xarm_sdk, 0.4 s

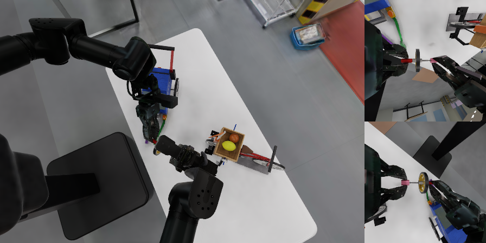R 442 -106 147, -21 31 -93, 81 58 1, 21. L 380 -8 134, -27 -68 -68, -68 -37 64, 16. Camera 449 -166 899, 10 22 -97, 91 -42 0
right.set_servo_cartesian([442.1, -106.3, 147.5, 179.4, -21.7, 125.9])
right.set_gripper_position(194)
left.set_servo_cartesian([380.0, -8.5, 134.4, 137.0, -21.3, -42.5])
left.set_gripper_position(143)

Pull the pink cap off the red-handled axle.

right.set_servo_cartesian([453.2, -119.5, 151.9, 179.2, -21.6, 125.9])
right.set_gripper_position(0)
left.set_servo_cartesian([380.1, -8.0, 134.0, 137.0, -21.3, -42.5])
left.set_gripper_position(0)
